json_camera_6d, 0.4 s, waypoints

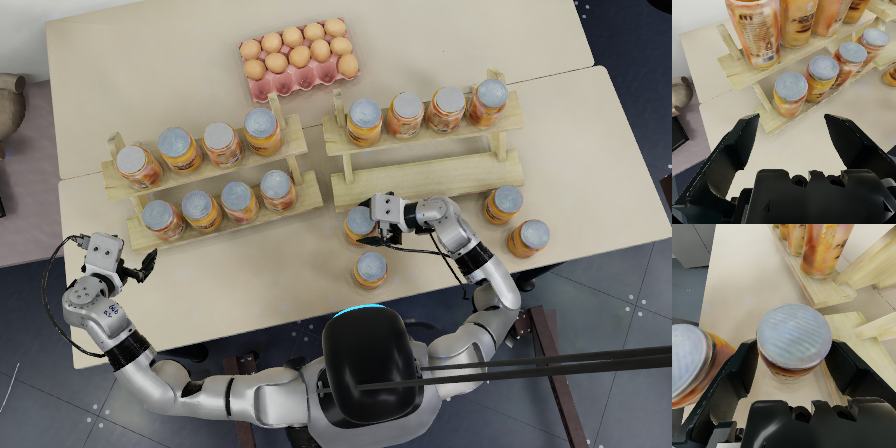R 51 -1 1241, -84 13 53, 0 -97 25, 63. L -358 40 1120, 26 -57 78, 95 31 -8, 74. Camera 1270, 0 -24 -97
{"right": {"position": [0.051, -0.001, 1.241], "rotation": [-0.545, -0.212, -0.811, 0.003, -0.968, 0.250], "gripper": 0.063}, "left": {"position": [-0.358, 0.040, 1.120], "rotation": [0.197, -0.760, -0.620, 0.946, 0.313, -0.084], "gripper": 0.074}}

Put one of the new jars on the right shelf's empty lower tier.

{"right": {"position": [0.048, -0.013, 1.190], "rotation": [-0.521, -0.209, -0.827, -0.009, -0.968, 0.250], "gripper": 0.022}, "left": {"position": [-0.358, 0.040, 1.121], "rotation": [0.197, -0.761, -0.618, 0.946, 0.314, -0.085], "gripper": 0.074}}
